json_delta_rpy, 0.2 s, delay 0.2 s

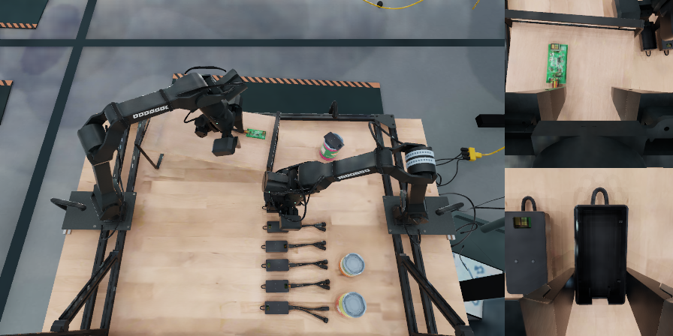R 25 -72 36, 0 19 -98, 100 2 0, 35. L 183 65 198, -5 -42 -90, -99 10 1, 54. Camera -301 31 1027, 42 0 -91, 1 -100 1

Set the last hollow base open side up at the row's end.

{"right": {"position": {"x": -0.8, "y": -1.3, "z": -13.6}, "grip": 0.00}, "left": {"position": {"x": 22.7, "y": -19.7, "z": -8.6}, "grip": 0.68}}
